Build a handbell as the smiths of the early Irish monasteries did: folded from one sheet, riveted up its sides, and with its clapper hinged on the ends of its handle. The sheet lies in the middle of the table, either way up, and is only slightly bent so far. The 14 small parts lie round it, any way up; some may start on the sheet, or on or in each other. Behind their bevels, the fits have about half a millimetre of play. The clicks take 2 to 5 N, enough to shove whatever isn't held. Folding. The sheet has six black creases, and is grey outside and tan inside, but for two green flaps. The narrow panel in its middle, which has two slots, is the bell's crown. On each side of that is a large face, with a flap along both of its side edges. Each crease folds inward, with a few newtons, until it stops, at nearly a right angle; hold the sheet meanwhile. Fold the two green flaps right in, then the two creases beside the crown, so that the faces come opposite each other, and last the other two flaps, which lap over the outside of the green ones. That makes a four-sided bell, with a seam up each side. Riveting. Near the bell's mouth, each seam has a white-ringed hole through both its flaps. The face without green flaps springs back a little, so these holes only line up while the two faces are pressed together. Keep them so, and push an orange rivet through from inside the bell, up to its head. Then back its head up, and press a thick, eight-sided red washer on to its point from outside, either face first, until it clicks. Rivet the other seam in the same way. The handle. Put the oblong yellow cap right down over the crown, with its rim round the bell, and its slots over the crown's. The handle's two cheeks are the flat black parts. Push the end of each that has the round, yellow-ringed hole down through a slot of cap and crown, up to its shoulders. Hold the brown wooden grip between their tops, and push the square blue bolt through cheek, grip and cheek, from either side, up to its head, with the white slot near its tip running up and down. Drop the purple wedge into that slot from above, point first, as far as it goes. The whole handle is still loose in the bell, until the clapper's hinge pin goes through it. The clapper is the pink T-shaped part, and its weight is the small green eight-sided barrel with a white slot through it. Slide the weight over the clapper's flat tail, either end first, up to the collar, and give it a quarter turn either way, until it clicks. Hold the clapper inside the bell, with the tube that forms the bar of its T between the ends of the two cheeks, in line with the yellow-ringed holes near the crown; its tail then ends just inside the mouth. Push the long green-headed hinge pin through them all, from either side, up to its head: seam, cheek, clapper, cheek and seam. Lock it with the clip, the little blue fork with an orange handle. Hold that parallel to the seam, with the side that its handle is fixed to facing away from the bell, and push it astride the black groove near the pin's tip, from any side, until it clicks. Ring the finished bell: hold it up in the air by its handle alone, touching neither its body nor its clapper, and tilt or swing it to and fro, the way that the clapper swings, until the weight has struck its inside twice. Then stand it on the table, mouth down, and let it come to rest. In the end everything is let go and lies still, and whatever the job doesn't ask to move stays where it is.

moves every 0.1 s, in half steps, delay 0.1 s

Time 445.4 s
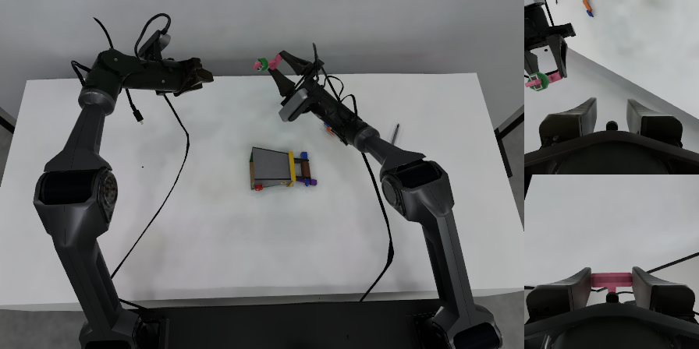C568 R504679395430466563444580480042 L465680379561566543428569496032

R497462515505544518490 L499522521494488487500
R487478513502546516490 L503516514497492493500
R469506508494546510490 L501504510
R453530503487544509490 L500500507
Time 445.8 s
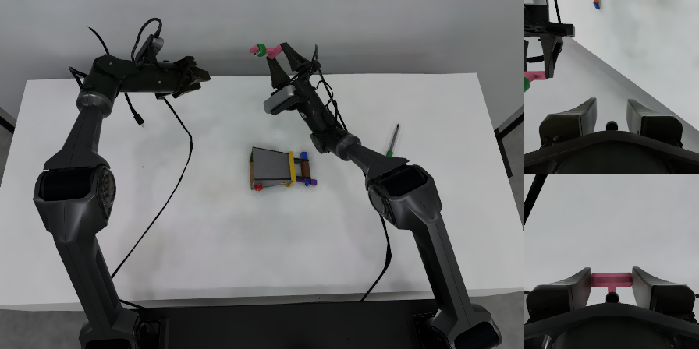C568 R503674398451459577434575497042 L464682381564563545434574490032

R447550494481536504490 L501502506
R445560486477530502490 L501502506
R450558482477524502490 L502502504
R452554479478520500490
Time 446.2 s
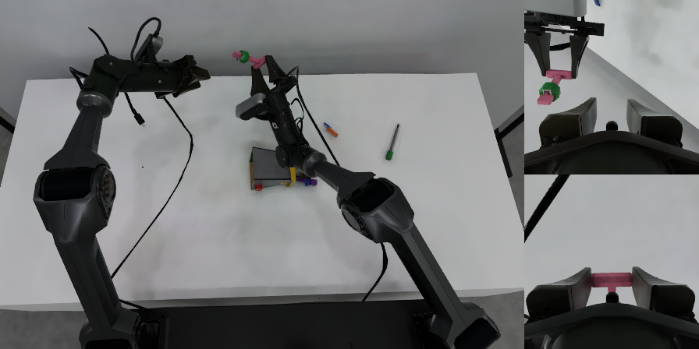C568 R494683396469468590432573503042 L464682382563563546434574489032

R456548476481514500490
R461540480484510499490
R466532483486506500490
R476518489493504500490
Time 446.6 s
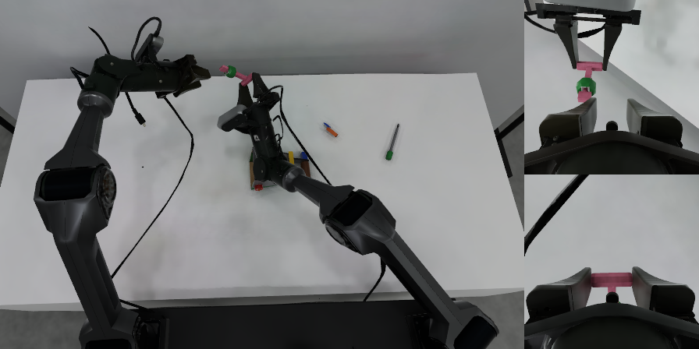C568 R487693392477480595432574499042 L464682382563563546434574489032

R482510491496502500490
R484508492496502500490
R484506492
R484504492497500501490
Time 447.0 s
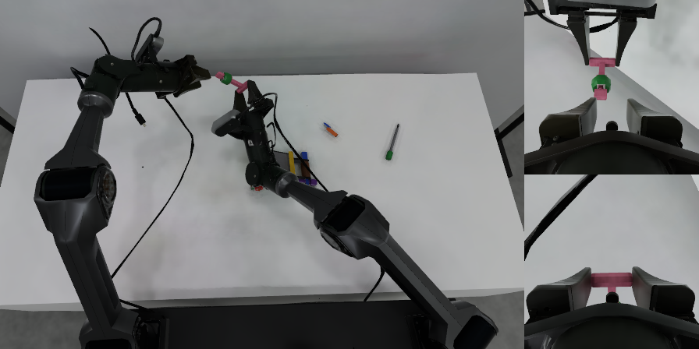C568 R484697390479485597433574497042 L464682382563563546434574489032

R482502491497500501490
R484502492
R485500493498500499490
R485502493
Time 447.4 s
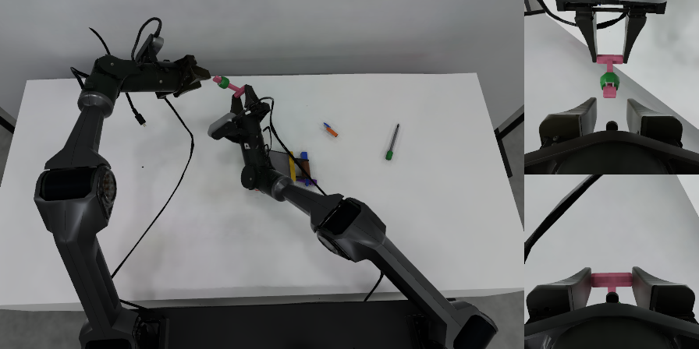C568 R483700388480488597432574496042 L464682382563563546434574489032

R488498497
R491492499
R494490501
R496486502
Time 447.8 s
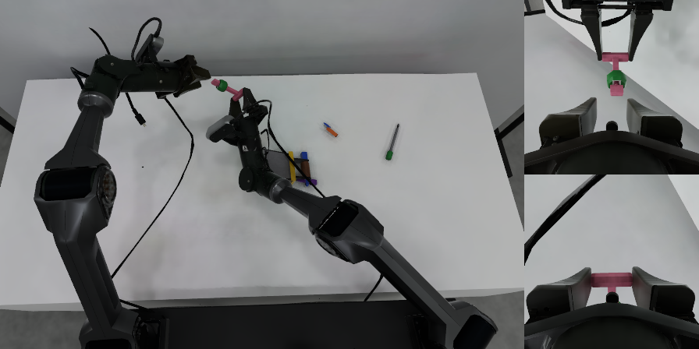C568 R482701387481489597433574495042 L464682382563563546434574489032

R494488501
R494488501
R496488502
R497492501
R497496501
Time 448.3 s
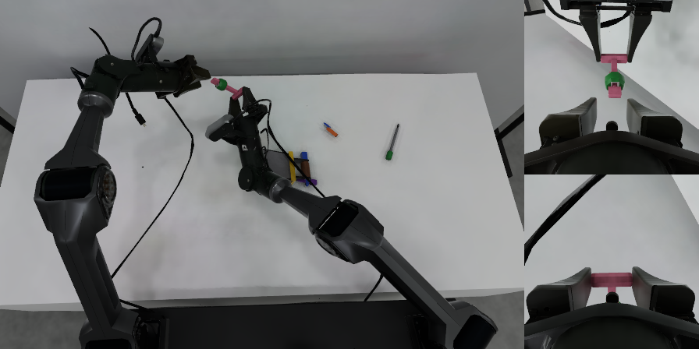C568 R481700388481488597432574495042 L464682382563563546434574489032

R497496501
hold
hold
hold
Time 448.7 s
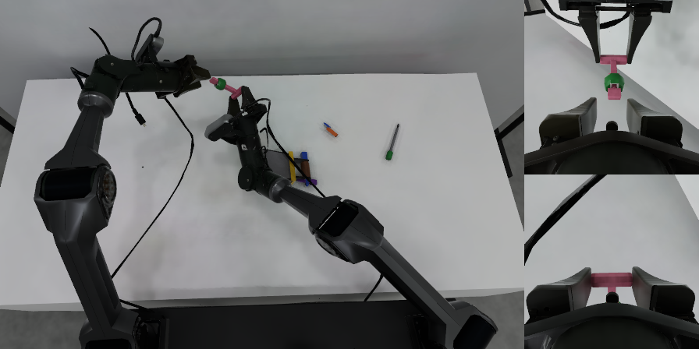C568 R481700388480488597433574496042 L464682382563563546434574489032

hold
L513516506
L526532512503500499500
L531534515
L528528516
L520516513
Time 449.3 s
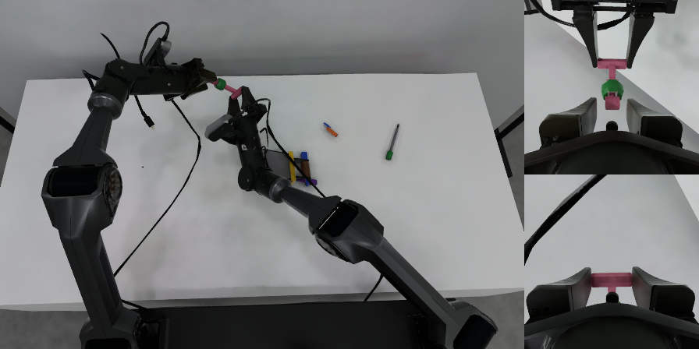C568 R481700388480488597433574495042 L468687384563563546435575488032

L513506513
L504494512
L501488510
L499488509
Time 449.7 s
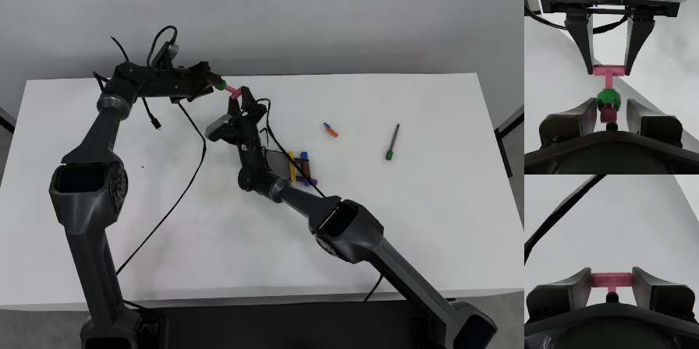C568 R481700388480488597433574495042 L470690384563563545434574488032

L500488507
L500490507504500500467
L498490506503500499467
L497492505503500499477
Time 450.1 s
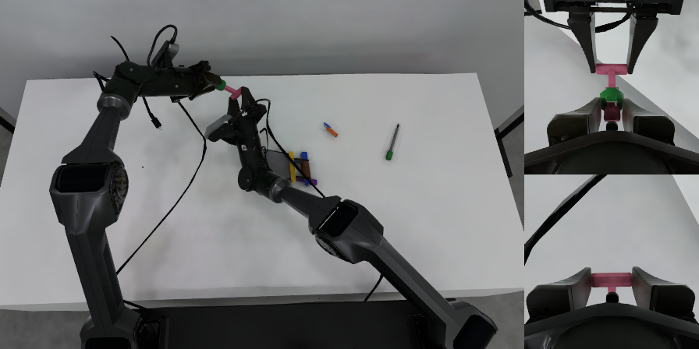C568 R481700387480488597433574495042 L470690385563563546434575488023

L498492503503500499477
L498492503503500499477
L498494503
L498494503
L498494503
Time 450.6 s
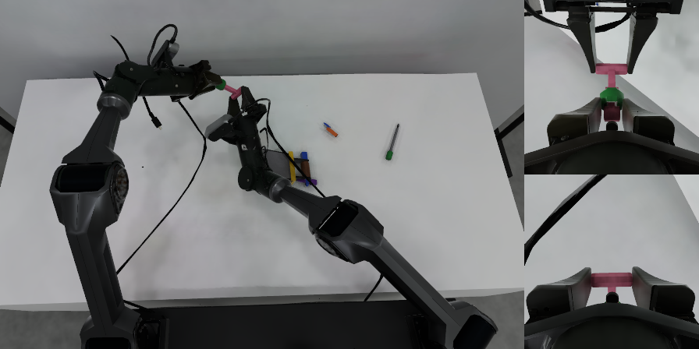C568 R481700388480488597433574495042 L470690385564562546434575489023

L496496502
R501500498499500502514 L496496502
R501500498497500501511 L499496502
R501500498498500499509
R500502500
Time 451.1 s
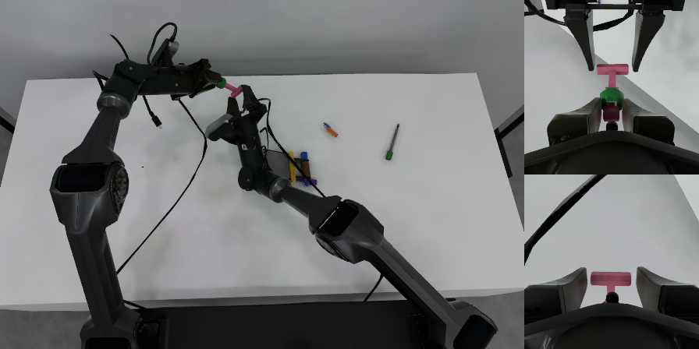C568 R481700388480488597433574495052 L470689386564561546435575490023

L499504497
L499504497
L499504497
L499504497
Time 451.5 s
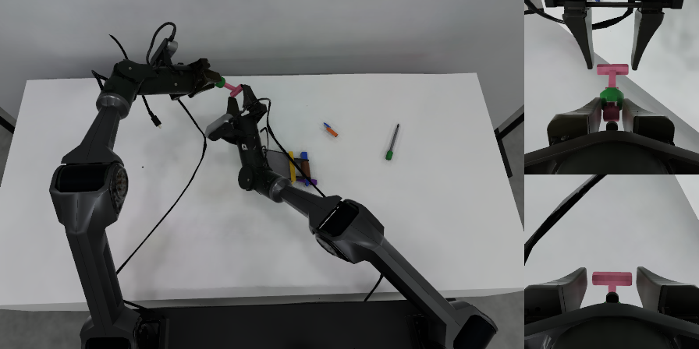C568 R481699388480488597433574495052 L470689386564561547435575490023

R503502488 L500502496
R505502474 L499502497
R506500461 L499504497
R505496456
R528496482497502508476 L472510492497498508490
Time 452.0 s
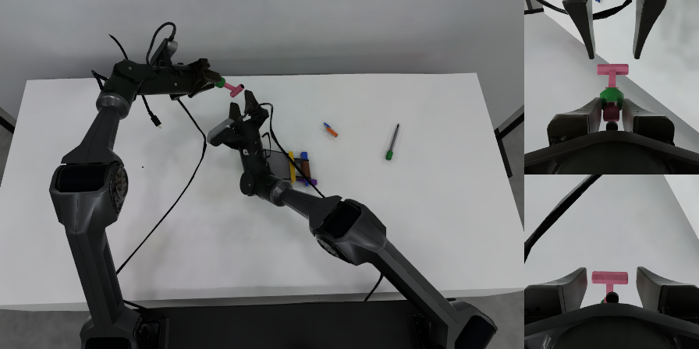C568 R482701384480490597434575494052 L470689386564561547435575490023

R553496510490506512476 L442516487496498517490
R553496522490508512488 L443514489497498515490
R566498530487510513500 L430516486496496517490
R575506531481512514500 L428518480494498520490
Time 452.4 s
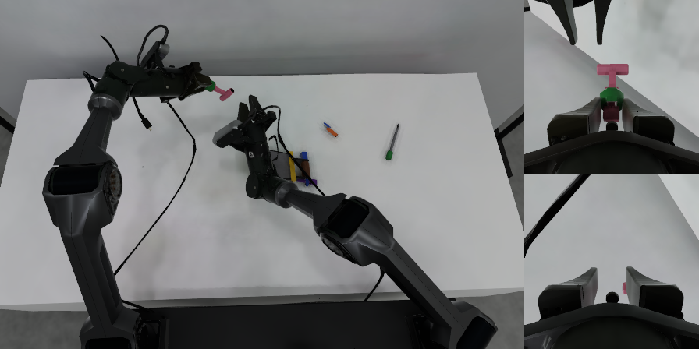C568 R489700383483494598430571492029 L461691384558567547430570487023

R583512530478512516500 L424522475493498522490
R563510524481510514500 L444516480495500516490
R564510519481510514500 L444516476495500516490
R569512515480512516500 L437516472493500519490
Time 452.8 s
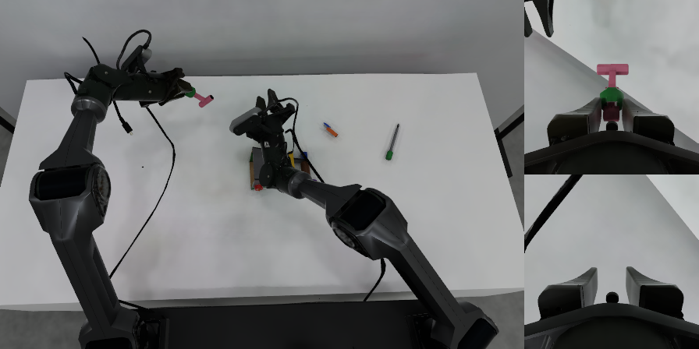C568 R499701387489502599426566490029 L451694382550573547424563484023

R578516515479512518500 L426518467491500521490
R565512513484510514500 L445514474492500516490
R567512510483512515500 L442514472492498516490
R571516505482512517500 L436516466489498517490
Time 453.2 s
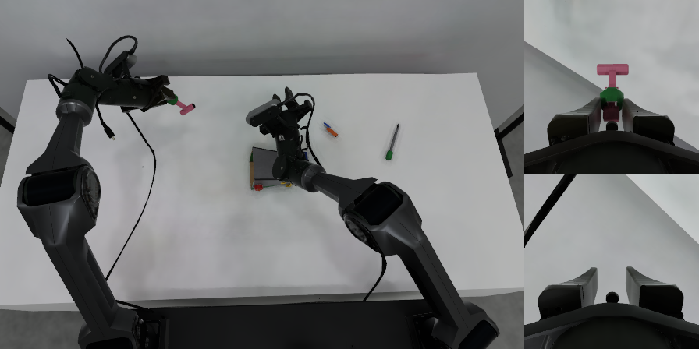C568 R510702389495512599420559489029 L438696378541579545418554481023

R579518503481514519500 L428518461488498519490
R562514504486512515500 L447512468491498513490
R562516499486512515500 L443512466491498513490
R565518494482514517500 L437514462490498515490
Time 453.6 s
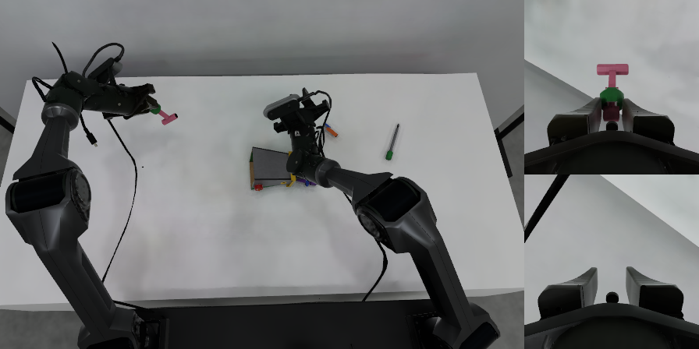C568 R521704389500520598415552490029 L428698373534584542414545478023

R576522492481516519500 L428514456488498519490
R560516496486514515500 L446512465490498515490
R561518494486514515500 L444510462490498515490
R564522486484514518500 L440510457488498516490
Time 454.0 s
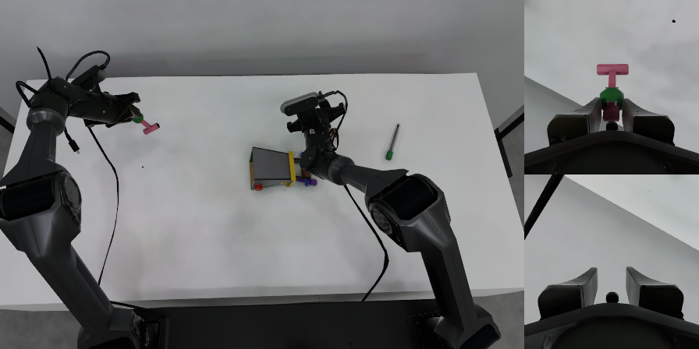C568 R530706388505527596411545492029 L419700368526588539411537475023

R573528483483516520500 L433512450486498517490
R558522487488514516500 L448510459489498514490
R557522485488514516500 L447510457489498514490
R559524478486516517500 L441508451488498516490
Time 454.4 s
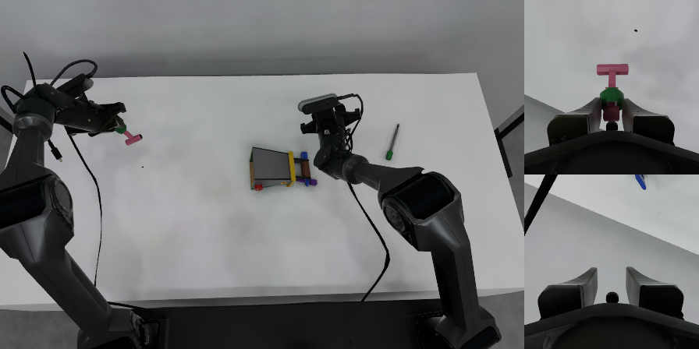C568 R540709385510535593407537495029 L409701361518592535408528472023

R567528474483518520500 L434508443485498516490
R554522482488516516500 L450506456488498511490
R555524478488516516500 L449506453487498513490
R558528473488518516500 L445506448486498515490
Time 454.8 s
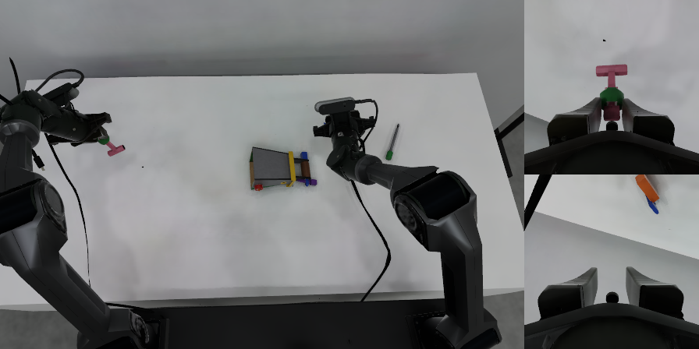C568 R549711382514543589404529501029 L399701354510595530407519469023

R565532466485520519500 L437506438485498516490
R549526475489516514500 L454506454488498511490
R553528470488518516500 L459504457488498511490
R558530461486520517500 L460504455488498511490
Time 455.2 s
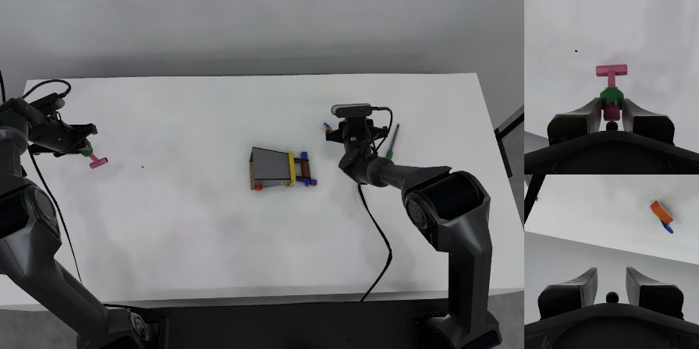C568 R558715377519550585403522509029 L390702346501597524406510467023

R560532458485522519500 L464502456488498511490
R565534454484524521500 L476502468491498506490
R566536450484526521500 L487502480493500503490
R559532452485524519500 L498502489
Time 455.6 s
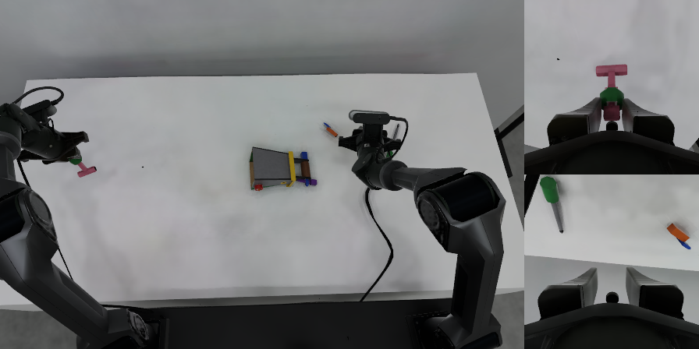C568 R566719370523558579403514518029 L386702342497598521406504466023

R555532452488524519500 L501504491
R548530455489522517500 L500502493
R543528459490520515500 L502502494
R536524466491516511500 L500502496
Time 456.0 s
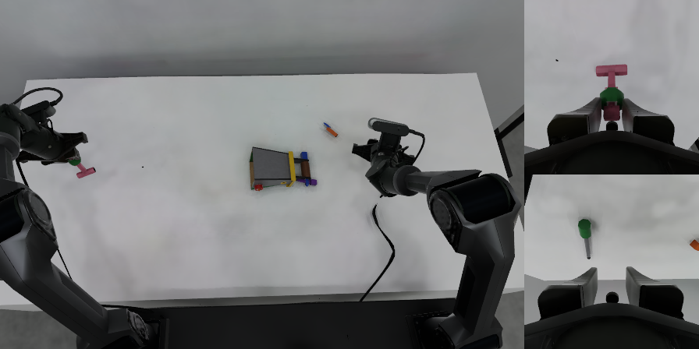C568 R575724363527565571405507530029 L385702341497598520406504466023

R524518477493512507500
R519520486496508507500
R518522490496508507500
R517524492497506505500
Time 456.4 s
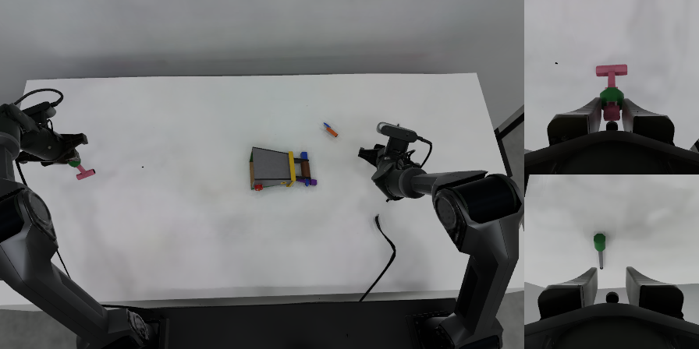C568 R579726360528567568407503536029 L385702341497598519406504467023

R515526491495504504500
R514530490493504503500
R515532488493504503500
R515532488493506503500
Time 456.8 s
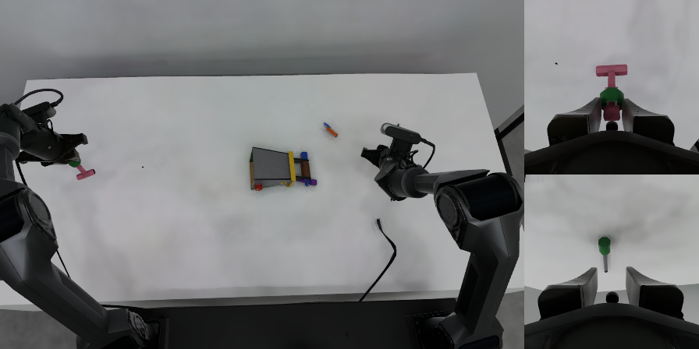C568 R581727359529568567407502537029 L385702341497598519406504467023

R511526490494504501500
R508520491
R507516493
R507516493
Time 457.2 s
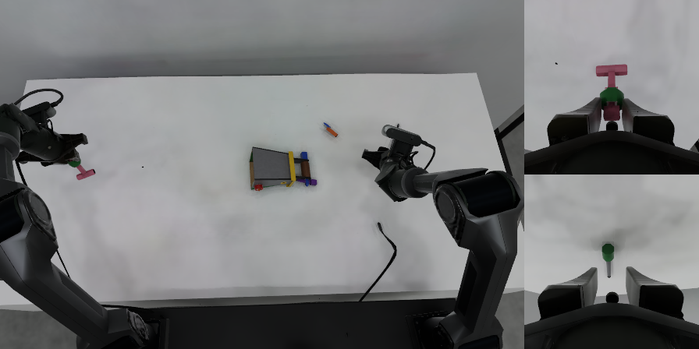C568 R581729359529569566408502539029 L385702341497598519406504467023

R506516494
R506512494
R504506498
hold
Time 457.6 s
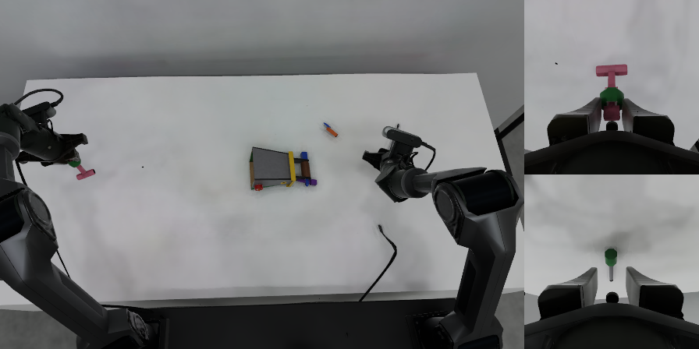C568 R582731358530570565408502539029 L385702341497598519406504467023

hold
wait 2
R503520509 L522494510503494492490
R509538520 L546486520504488483490
R508536524 L570494528503480476490
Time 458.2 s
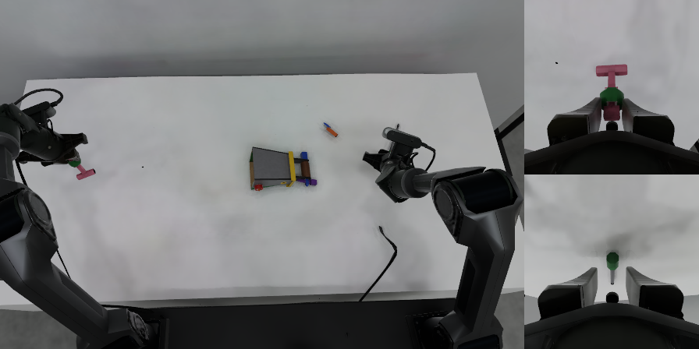C568 R583733358530571564408503539029 L386702341498598519406505465022

R507524526 L587502535503478469490
R504510524 L580508530502480471490
R503504521 L581512529501478469490
R503502518 L586512529499476468490
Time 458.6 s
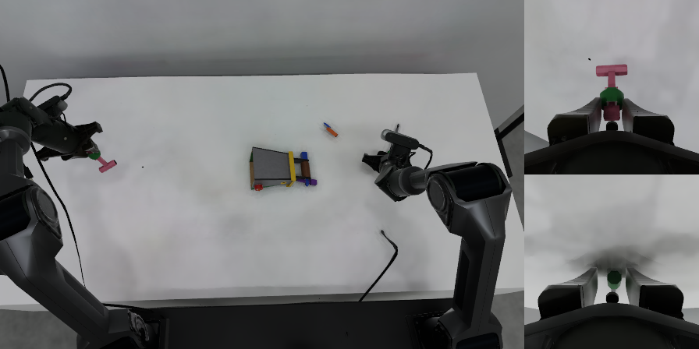C568 R584739360529572563408503539029 L398702346509597521412518455022

R504498517 L576508525498478473490
R503496514 L581508526498478470490
R502496511 L585508524496476469490
R503496509 L575508520497478472490
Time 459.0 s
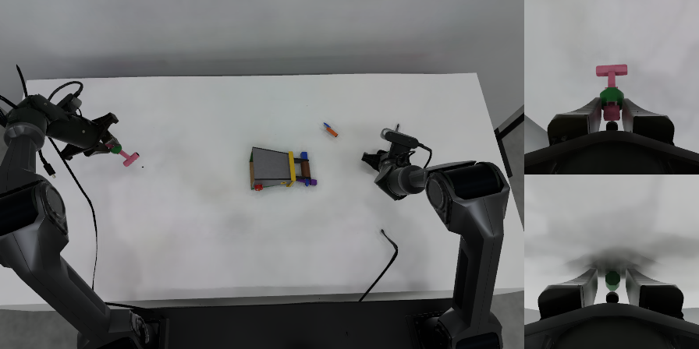C568 R584740361529571564408502539029 L410703350521595522422530445022

R502496508 L581508519493478470490
R502496508 L586508517492476469490
R503496507 L573508512491480473490
R502498504503500499470 L578508512491478470490
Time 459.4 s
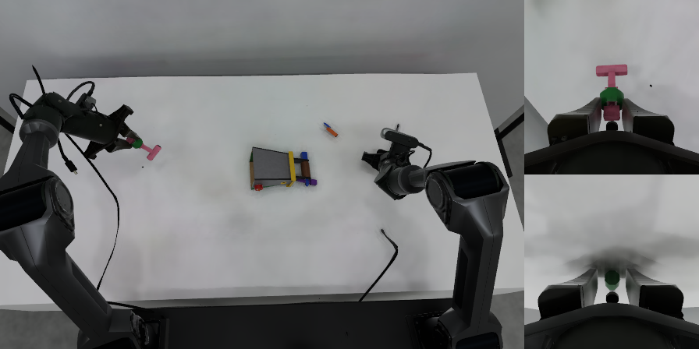C568 R584740362529571564408502539029 L421703354532592523435539435022

R502498504502500501470 L585508512488476466490
R501498503502500501486 L571508508490480472490
R499498502500500500486 L576508508485478471490
R500498500500500500486 L582506510484476469490
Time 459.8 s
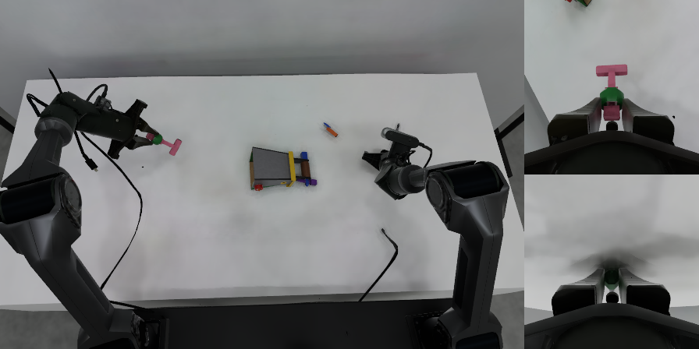C568 R584740362529570565408502539014 L434704357543587523450544426022

L567504507486480474490
L574502507485480471490
L582502505482476469490
L564502503486482474490
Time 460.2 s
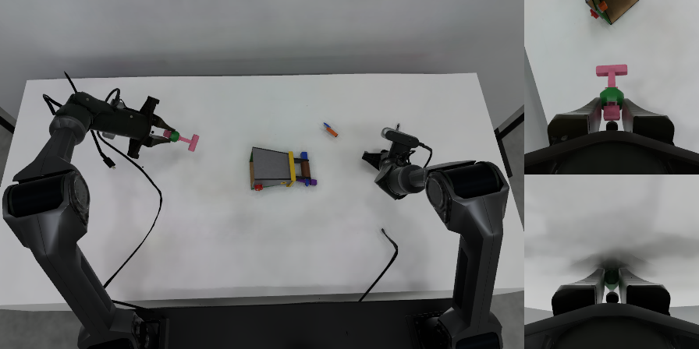C568 R584740362529570565408502539014 L443704359552583522463545418022

R500476500 L570502502481480474490
R498454499 L574502503481478471490
R495430497 L574500503479478470490
R490418494 L568500501480480473490
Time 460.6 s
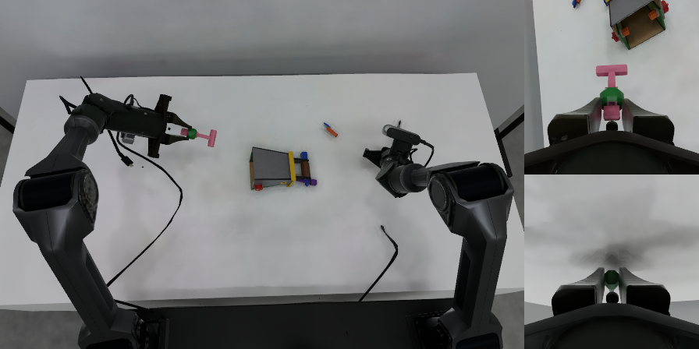C568 R584733363530569566408502540014 L456703360562576521481540410022

R468430479504492505490 L543502499485486483490
R445442467508486510490 L523504498492492490490
R431456460510484511490 L512504496496496495490
R420470458510482514490 L509504497
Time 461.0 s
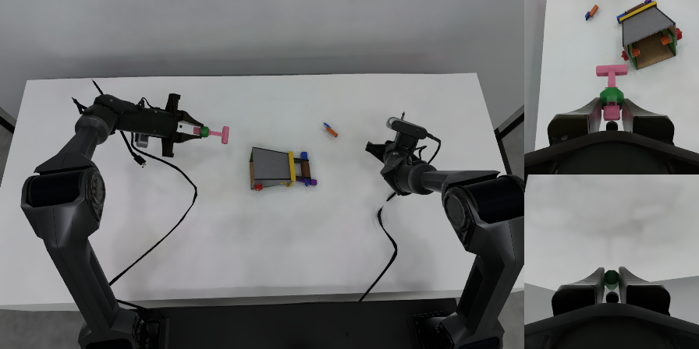C568 R581723361527568569407498538014 L460703361566573520488537408022

R416478458511482516490 L508504495
R418482457513482518490 L507504497
R419490455510484518490 L507504497
R420498454508486517490 L506502499
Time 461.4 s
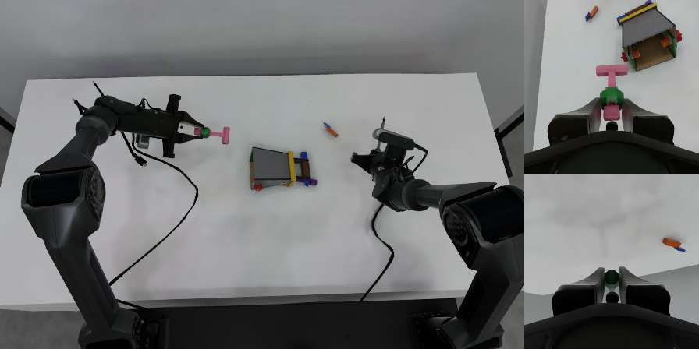C568 R568720354514566574405488529014 L460703361566572520489536407022

R420502454508488517490
R423506450505490518490
R424508449505490518490
R425512447504490517490
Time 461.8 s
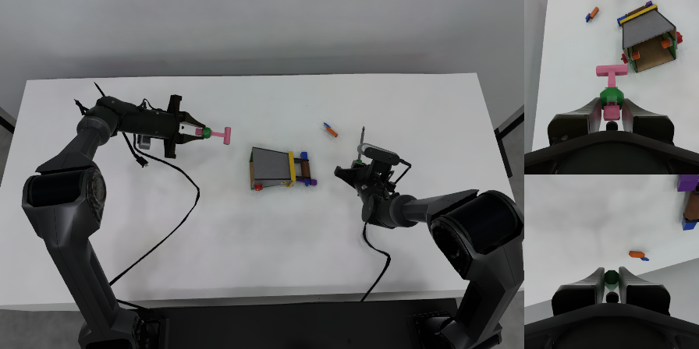C568 R555721346503564577405478522014 L461703360566572520489536407022

R430518443502490516490
R432522440500492514490
R436524437500492514490
R438524434500492514490
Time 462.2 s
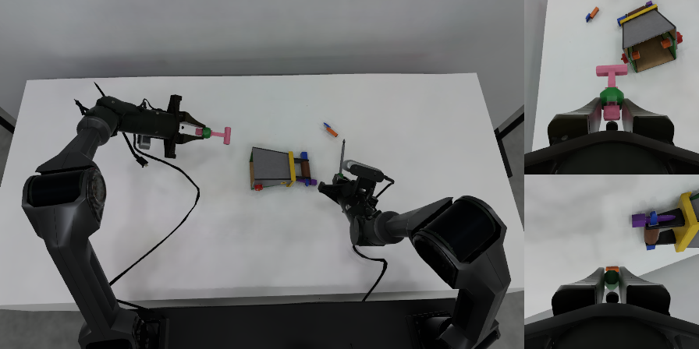C568 R543723337494563577407469518014 L461703360566572520489536407022

R443524433500492514490
R444522431501492513490
R447522430501492513490
R448522429500490514490
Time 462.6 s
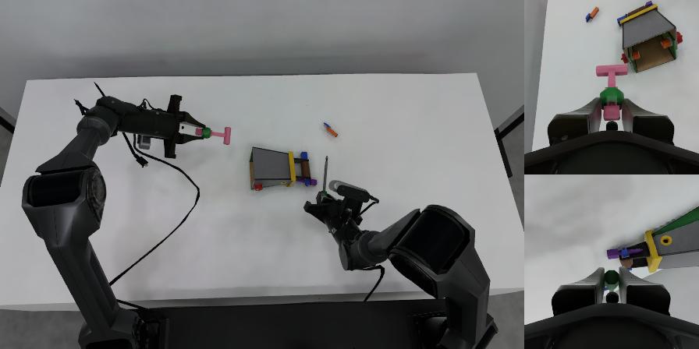C568 R533727327485562577409461513014 L461703360566572520489536407022

R453520429500490514490
R453520432499488513490
R453518439500488512490
R459516450501488510490
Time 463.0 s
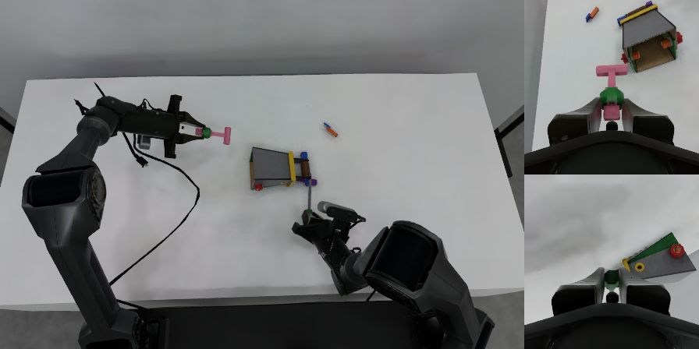C568 R524730316475560576412454508014 L461703360566572520489536407022

R466514457500488507490
R479510470500492504490
R479510484501492503490
R478508493500490500490
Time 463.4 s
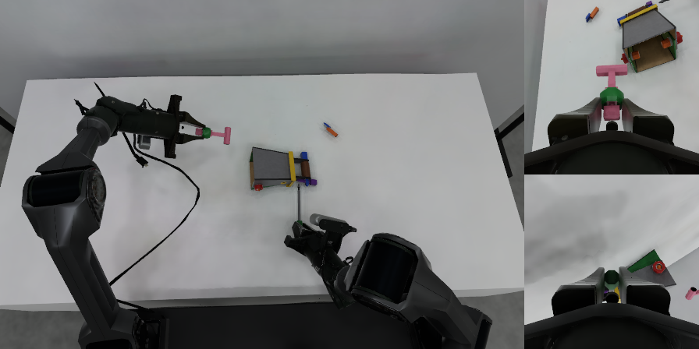C568 R518732310469559574414450504014 L461703360566572520489536407022

R476508497502490501490
R475506498502490501490
R478508498500490500490
R478506500500492500490
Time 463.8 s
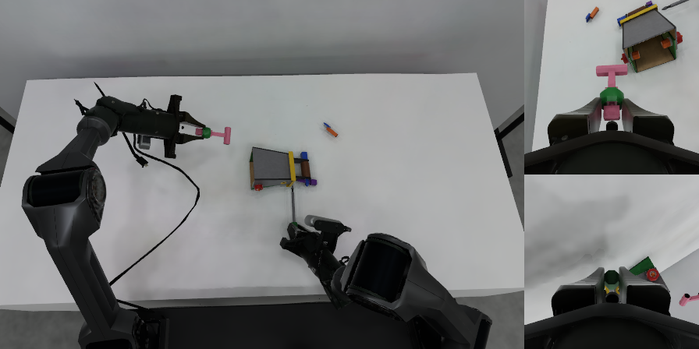C568 R515733310465559573414449500014 L461703360566572520489536407022

R480506501500492500490
R486508500501494498490
R494508498
R499508497
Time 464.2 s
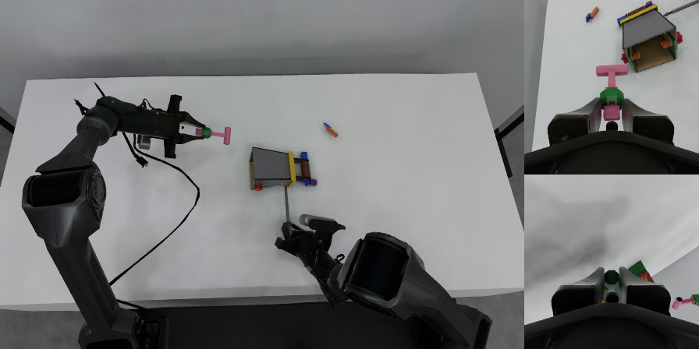C568 R512733311463558572415448497014 L461703360566572520489536407022

R499504497
R499504497
R499504497
R499504497
hold
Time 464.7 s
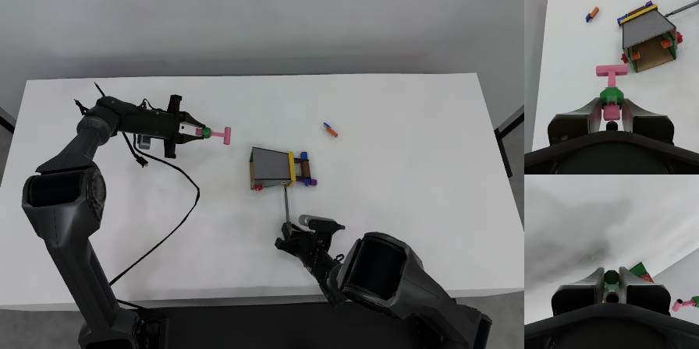C568 R512734311463558572414449497014 L461703360566572520489536407022

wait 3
R502490494 L503494492493498496490
R504480486 L505488484488496492490
R500492493 L513508468476494485490
R496510502498498499490 L519526455468492479490
